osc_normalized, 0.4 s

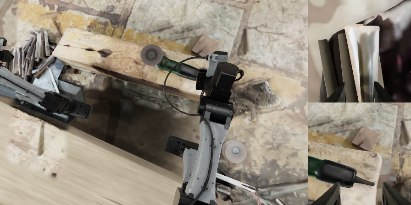R 322 -263 209, 67 18 -72, 26 -96 0, 45. L 137 854 -78, 22 29 -93, 33 -92 -21, 30. Camera 93 -202 872, 7 14 -99, 34 -93 -10

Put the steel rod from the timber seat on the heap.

[0.000, 0.000, 0.000, 0.000, 0.000, 0.000, 0.11, -0.006, -0.019, 0.198, 0.005, -0.002, 0.000, 0.42]
